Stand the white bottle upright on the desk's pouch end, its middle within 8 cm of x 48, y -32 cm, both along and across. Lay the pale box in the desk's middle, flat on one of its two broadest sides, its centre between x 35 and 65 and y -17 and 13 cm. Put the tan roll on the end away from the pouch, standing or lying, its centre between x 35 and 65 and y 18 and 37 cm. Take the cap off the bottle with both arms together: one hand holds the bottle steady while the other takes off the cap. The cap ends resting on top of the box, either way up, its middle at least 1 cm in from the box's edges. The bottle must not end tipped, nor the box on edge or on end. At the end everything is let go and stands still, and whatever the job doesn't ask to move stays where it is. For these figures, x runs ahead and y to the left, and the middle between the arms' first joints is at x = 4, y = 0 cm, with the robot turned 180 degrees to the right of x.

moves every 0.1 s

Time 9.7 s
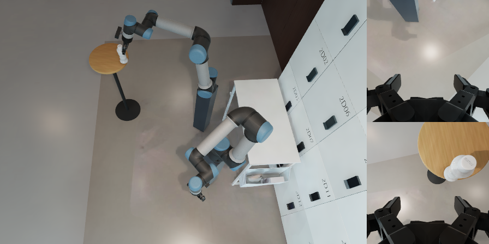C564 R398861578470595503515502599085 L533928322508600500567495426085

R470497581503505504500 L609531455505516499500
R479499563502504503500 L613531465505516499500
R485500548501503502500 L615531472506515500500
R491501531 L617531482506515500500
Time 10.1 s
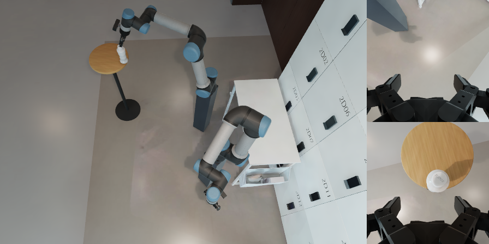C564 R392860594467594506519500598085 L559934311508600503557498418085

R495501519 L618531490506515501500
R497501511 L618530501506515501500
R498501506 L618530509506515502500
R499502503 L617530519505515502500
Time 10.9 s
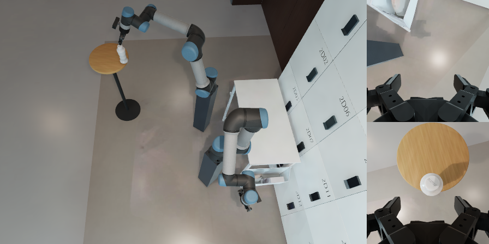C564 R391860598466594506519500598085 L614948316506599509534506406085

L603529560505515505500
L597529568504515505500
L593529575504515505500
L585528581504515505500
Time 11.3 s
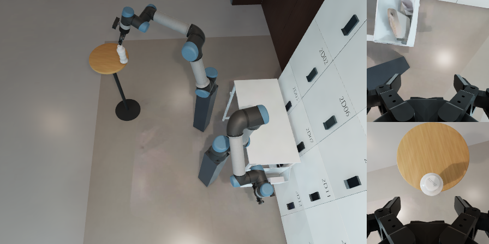C564 R391860598466594506519500598085 L639954330504599511522510403085

L578527585503514506500
L564524580503513505500
L553522574502511505500
L538517559502508504500
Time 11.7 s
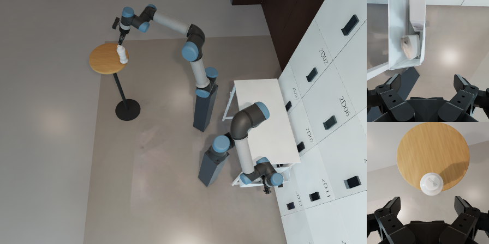C564 R391860598467594506519500598085 L656959348501599513511513401085

L527514547501506503500
L516509531501504502500
L508507520501502502500
L503505512
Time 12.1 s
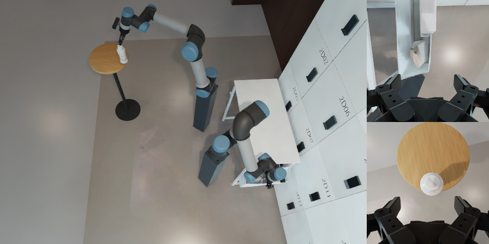C564 R391860598467594506519500598085 L661961356500599513507513401085

L501504508
L499503505
L499502504
L498502503
L498502503
L498502503
L498502503
L498502503
L498502503
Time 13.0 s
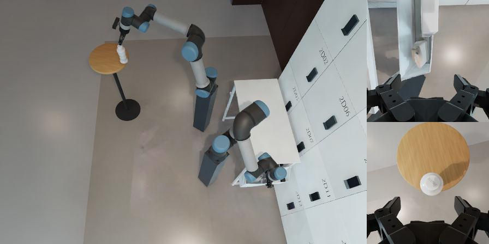C564 R391860598467594506519500598085 L661962357499599513506513401085

L499502502
L499501502
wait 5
L501504500
L502509501501499500500
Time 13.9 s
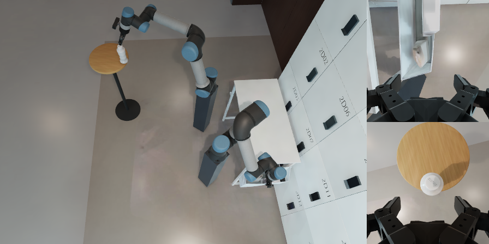C564 R391860598467594506519500598085 L661962358499599514506514401085

L505521505502496500494
L508532508503493500494
L511549513504490500488
L513562518504488500488
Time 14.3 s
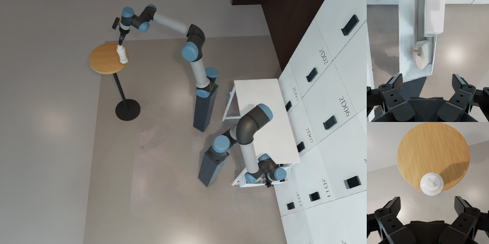C564 R391860598467594506519500598085 L663969360498599516511516402079

L510568521504489500492
L506570524503492500493
L502567524502495500500
L500563523501497500500
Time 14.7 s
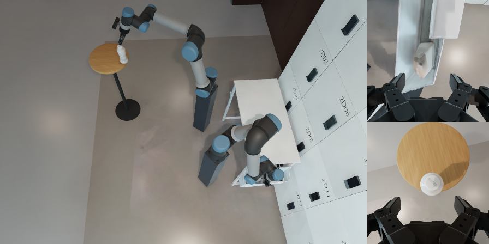C564 R391860598467594506519500598085 L664984364496598518518519403072

L499556519
L498551516
L499545512
L499542509
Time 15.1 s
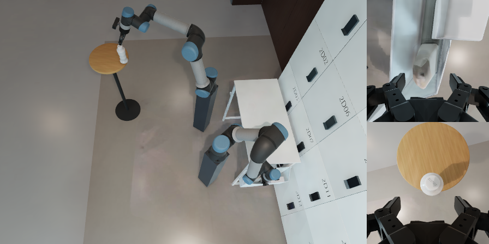C564 R391860598467594506519500598085 L664998369495598519519519404072

L500535506
L500530505
L501520502500500499460
L501513501500500499460
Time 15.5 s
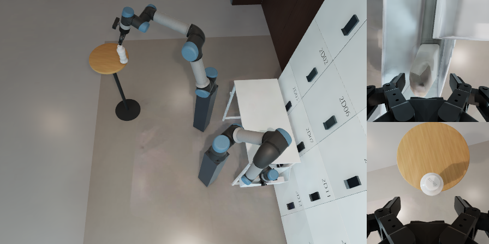C564 R391860598467594506519500598085 L663999371495598519519519404072

L502507500500500499460
L502503499
L502502499500500499460
L502501498500500499460
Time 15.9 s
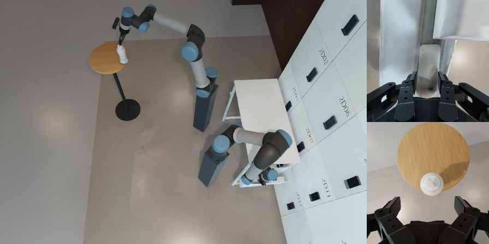C564 R391860598467594506519500598085 L663999371496598519519519404032

L502501498500500499468
L502500498500500499468
L502500498500500499469
L502500499500500499469
L502500499500500499469
L502500499
L502500499
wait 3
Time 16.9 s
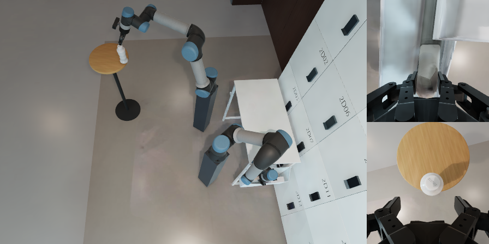C564 R391860598467594506519500598085 L664999371496598519519519404031

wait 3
L500495498
L500489497
L500474496501500501490
L500459494
L500437493
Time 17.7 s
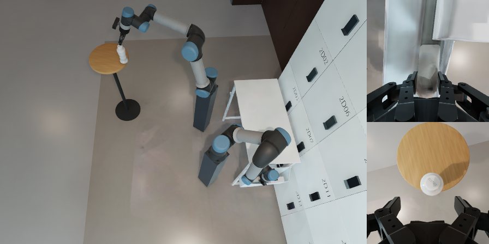C564 R391860598467594506519500598085 L664999370496598520519520404031

L500419492
L500403492
L499392492
L499385491
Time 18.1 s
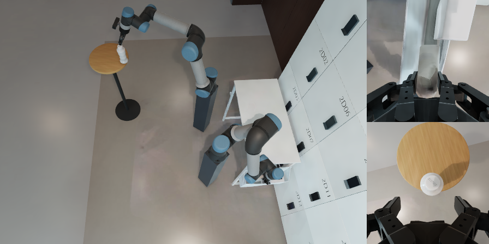C564 R391860598467594506519500598085 L664981367496598520519521404031

L499381491
L499379491
L498378492
L498379492
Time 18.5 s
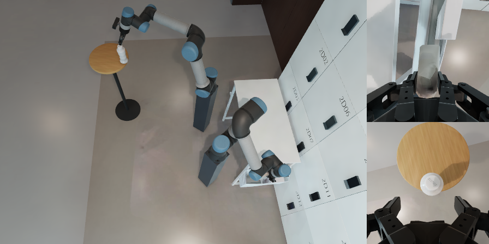C564 R391860598467594506519500598085 L665953365496598520519521404031

L498381493
L498394494
L498406495
L498427496
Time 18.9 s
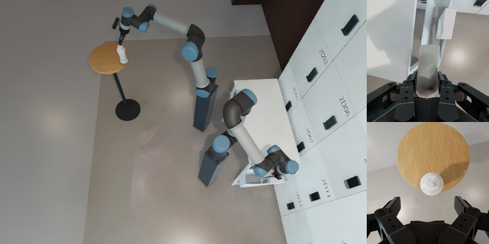C564 R391860598467594506519500598085 L665927363496598520519521404031

L498445497
L498464498
L498478499
L498487500
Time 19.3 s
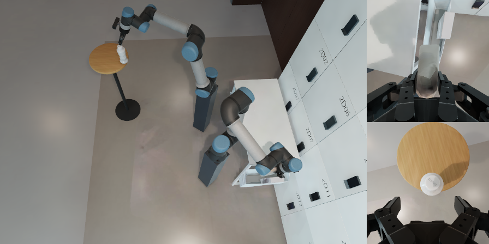C564 R391860598467594506519500598085 L665917362496598520519521404031

L498493500
L498496500
hold
hold
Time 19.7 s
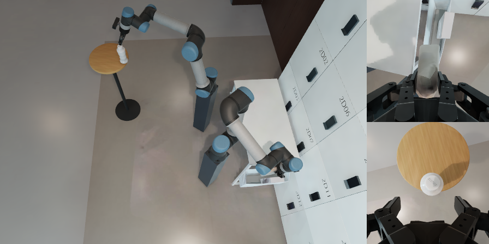C564 R391860598467594506519500598085 L664916362496598520519520404031

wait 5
L500501506501499500490
L501501511
L501501526500496500490
L501500540500493499490
L502500561500489499490
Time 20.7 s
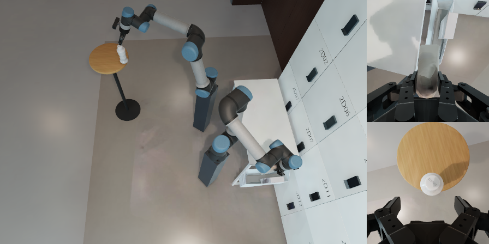C564 R391860598467594506519500598085 L664916366495598520521520404031

L502500578499487499490
L502499594499484499490
L502499604499483499490
L501499611499481499490
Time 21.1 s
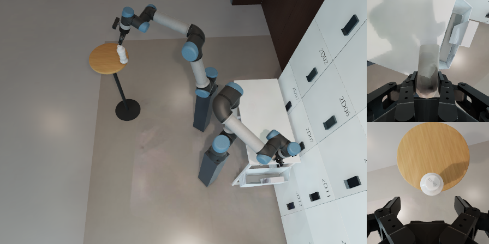C564 R391860598467594506519500598085 L665916388494598518534519408030

L501499614499481499490
L501499616499480499490
L501499617498480500490
L500499617498480500490
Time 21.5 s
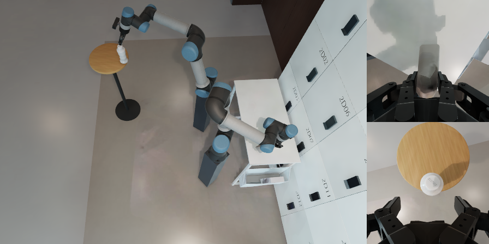C564 R391860598467594506519500598085 L666915415492598515549517414030

L500499617498481500490
L501499617499481499490
L501498617499481499490
L501498618499480499490
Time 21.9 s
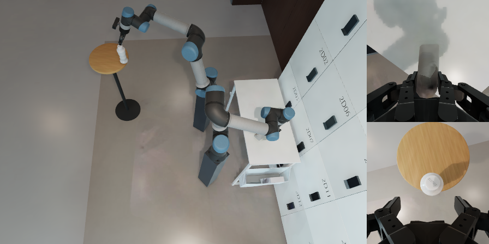C564 R391860598467594506519500598085 L666915443490599512562516423030

L501498618499480499490
L502499618498480499490
L502499618498480499490
L502499619498480499490
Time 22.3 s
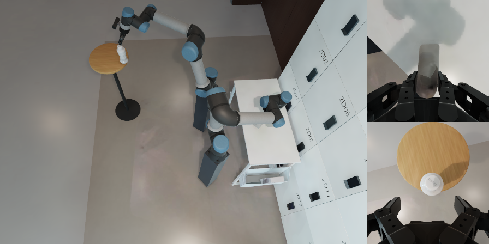C564 R391860598467594506519500598085 L667914470489599509574514435030

L502499619498480500490
L501499619498480500490
L501500618498481500490
L501500618498481500490
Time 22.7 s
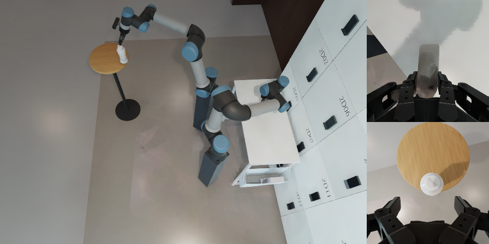C564 R391860598467594506519500598085 L668914495488599506583513446030

L501500618498481499490
L501500618498480499490
L500501618498480499490
L500506613498482500490
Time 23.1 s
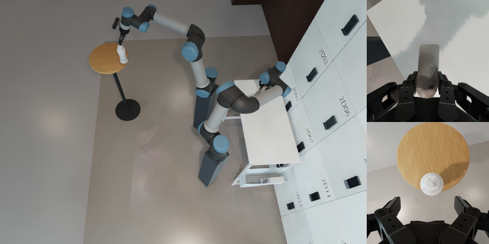C564 R391860598467594506519500598085 L668913523489599503591511460030

L499511608498483500490
L498520596499487500490
L497528585499490500490
L496532566499494500490
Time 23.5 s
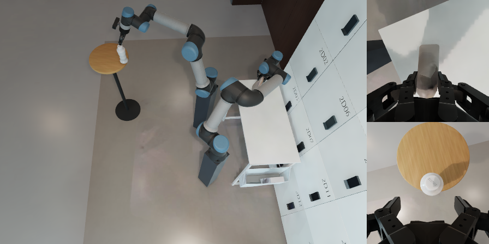C564 R391860598467594506519500598085 L669916550489599500596511473030

L496535550499496500490
L497531533
L498527520
L499519512500500501540
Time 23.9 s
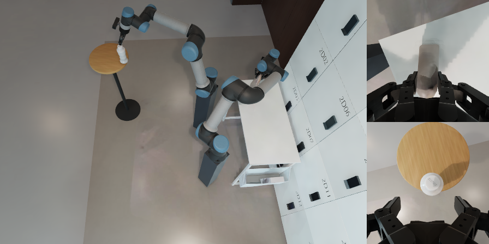C564 R391860598467594506519500598085 L668923559489599499596510475030

L499513506500500501540
L500508504500500501540
L499506503500500500540
L499504502500500500540
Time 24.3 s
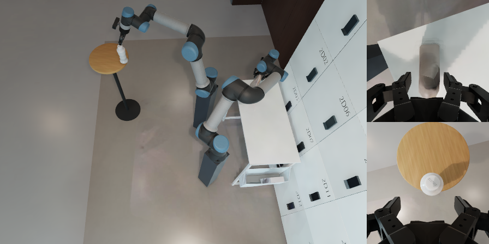C564 R391860598467594506519500598085 L668925560489599499596510475061

L499504502500500500532
L499504502500500501516
L499504501500500501515
L499504501500500501508
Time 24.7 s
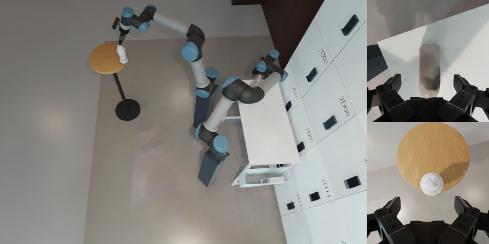C564 R391860598467594506519500598085 L668925560489599499596510475084

L499504501
L499504501
L499504501
L499503501
L499503501
hold
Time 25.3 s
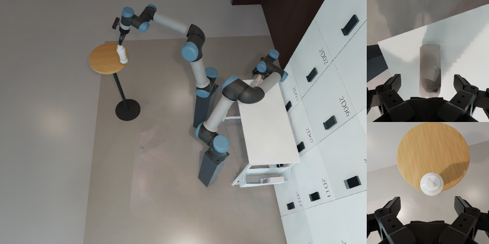C564 R391860598467594506519500598085 L668926560488599499596511475085

hold
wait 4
L500494499
L500489498
L500474496
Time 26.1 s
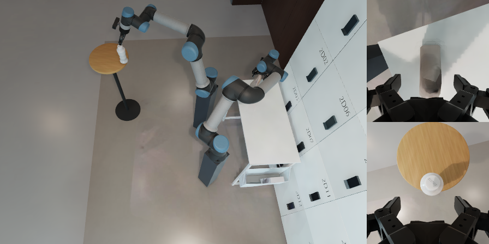C564 R391860598467594506519500598085 L668926560488599499596511475085

L501460493
L503443479500502499500
L504432466501504499500
L508442441501507500500
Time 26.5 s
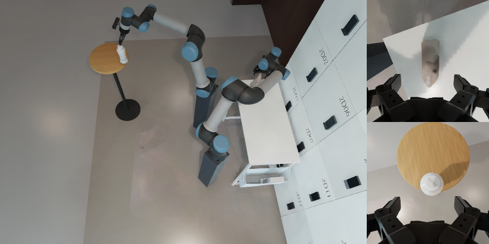C564 R391860598467594506519500598085 L668915556488599499596511474085

L510457420502511500500
L512475403502513500500
L512489393502515500500
L512498388502516500500
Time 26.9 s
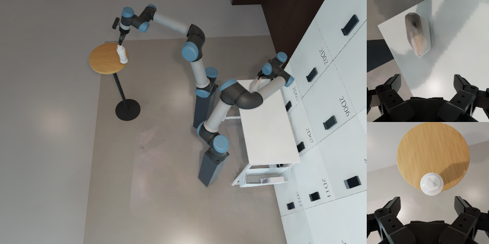C564 R391860598467594506519500598085 L671908535488599501593512464085

L512503386502516501500
L512506385502516501500
L512507385502516501500
L512508385502517500500
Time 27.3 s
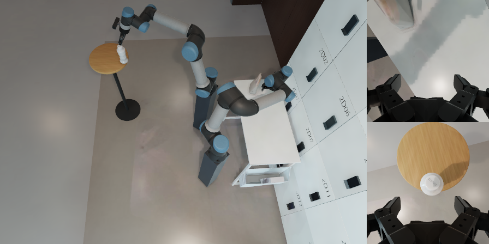C564 R391860598467594506519500598085 L674909511487599504588513454085

L512508385503517500500
L512508385503517500500
L512508385503517500500
L512508385502517501500
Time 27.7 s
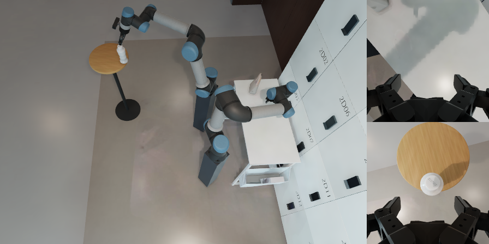C564 R391860598467594506519500598085 L678912480487599509579515441085

L512508385502517501500
L511508385502516501500
L511508385502516501500
L511508385502516500500
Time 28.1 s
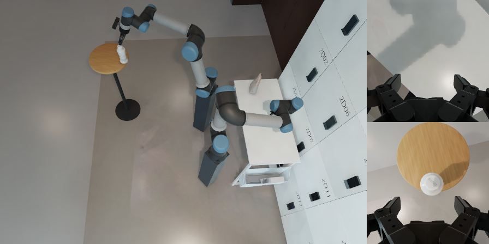C564 R391860598467594506519500598085 L681914453488599512570517431085

L511509385502517500500
L511509386502517500500
L511509386502517501500
L511508386502517501500
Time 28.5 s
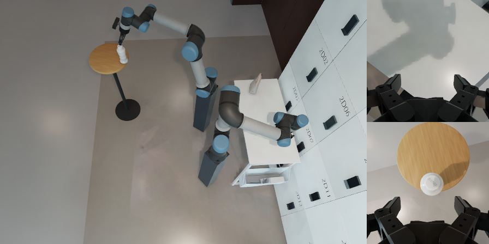C564 R391860598467594506519500598085 L684916429489598515561518423085

L511508385502517501500
L511509385502516501500
L511510385502516501500
L512514386502517501500
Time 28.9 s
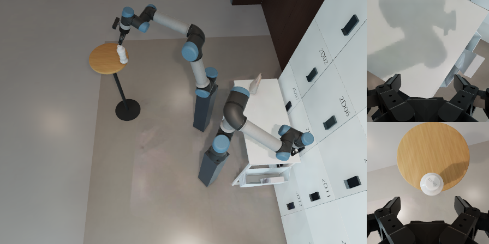C564 R391860598467594506519500598085 L688918398491598518548521415085

L512519386502518501500
L513532391502519501500
L513544396502520501500
L513563411502520501500
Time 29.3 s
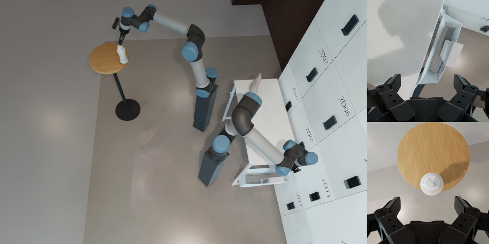C564 R391860598467594506519500598085 L691926372493597522534523409085

L513578424502521501500
L511589445502519501500
L510596462502518501500
L507590479502515501500
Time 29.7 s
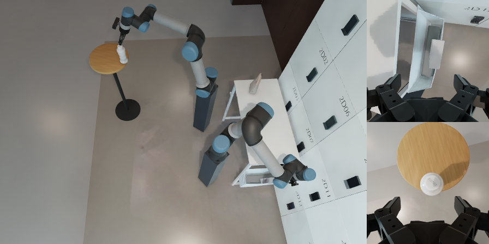C564 R391860598467594506519500598085 L694946357495597524519525405085

L505583491502513501500
L502564498501510500500
L501549501501507500500
L500531502500505500500
